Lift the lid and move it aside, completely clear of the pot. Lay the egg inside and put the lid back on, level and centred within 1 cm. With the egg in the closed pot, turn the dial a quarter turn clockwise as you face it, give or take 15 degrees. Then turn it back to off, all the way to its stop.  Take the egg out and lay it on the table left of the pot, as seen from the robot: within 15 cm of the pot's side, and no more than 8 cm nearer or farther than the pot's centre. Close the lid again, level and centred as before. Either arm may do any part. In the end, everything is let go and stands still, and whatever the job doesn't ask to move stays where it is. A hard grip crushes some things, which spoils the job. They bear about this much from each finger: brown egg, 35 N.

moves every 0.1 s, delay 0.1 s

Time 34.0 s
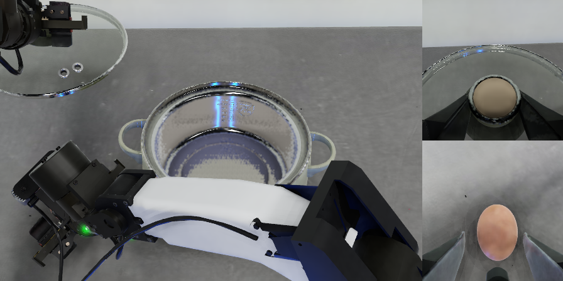C547 R448649354456574551558479579057 L438604410506554584600497495046

R521463476501501499500
R524449469503502500500
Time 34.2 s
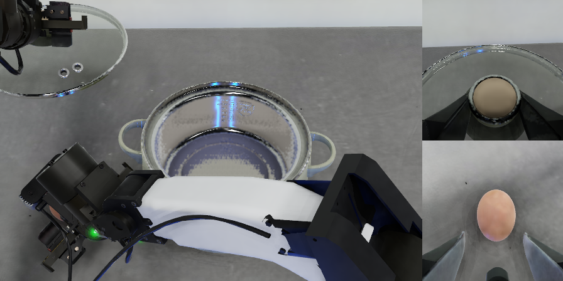C547 R453644350458575551558479579057 L438604410506554584600497495046

R530447464503503498500
R534449464503504496500
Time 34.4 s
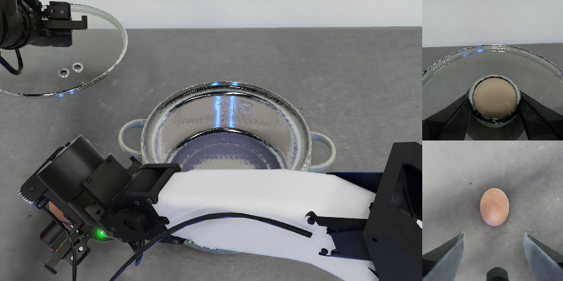C547 R457636344458574553558477578057 L438604410506554584600497495046

R539452466504506494500
R542454467504508492500
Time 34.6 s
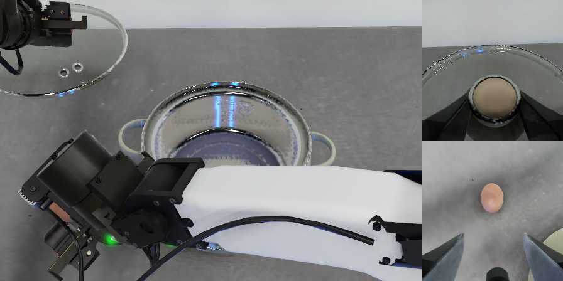C547 R463626338461574555559474576057 L438604410506554584600497495046

R548460471506510490500 L513499492499504501490
R554465475507512489500 L527498484498507502490
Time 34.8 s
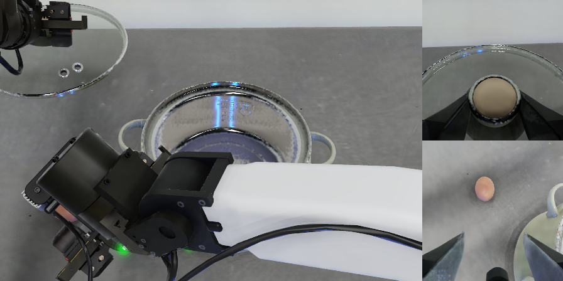C547 R471617332466573559561469573057 L439604410506554584600497495046

R560480488508514491500 L549500472496512503490
R563492499508514493500 L562505463495516503490
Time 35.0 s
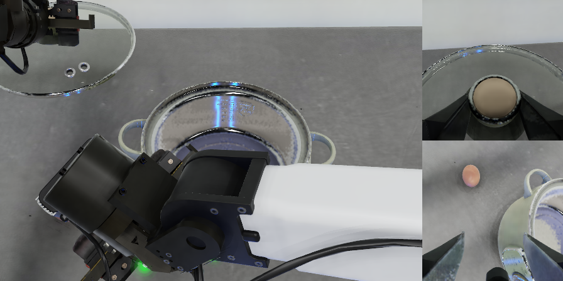C547 R483610327478572566564460565057 L447601406511553584599499488046

R564500507505512500500 L566509459494517503490
R562502509502509507500 L564510459495516503490
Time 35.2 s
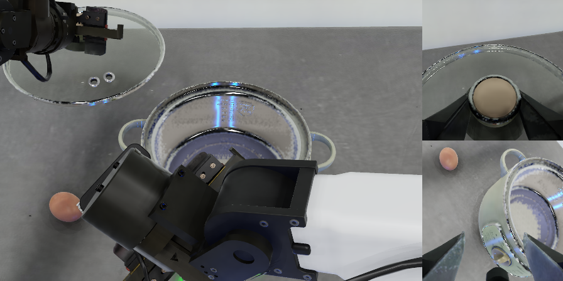C547 R493611327484571569567457560057 L458601400518555582598499479046

R558497507498504516500 L562511459496514502490
R555493501495500520500 L562512459497514501490
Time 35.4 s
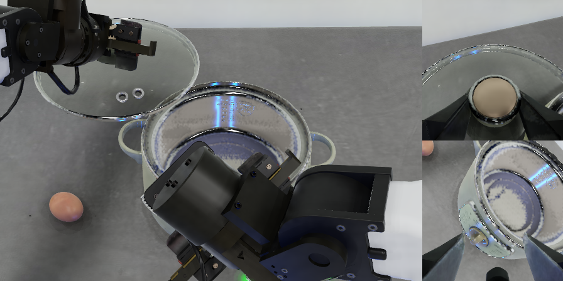C547 R506612329484570570572460557057 L471602392526557578595500468046

R551488496493497522500 L562513460498514500490
R547486492491495522500 L561512461499513499490
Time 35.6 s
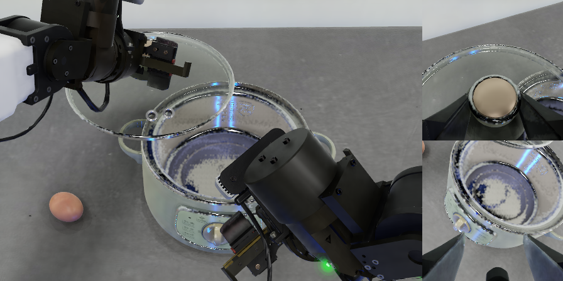C547 R517610329475570567577472557057 L484603384534558574591499459046

R538487490492494518500 L555512465500513498490
R530489489493494515500 L550513469500512498490
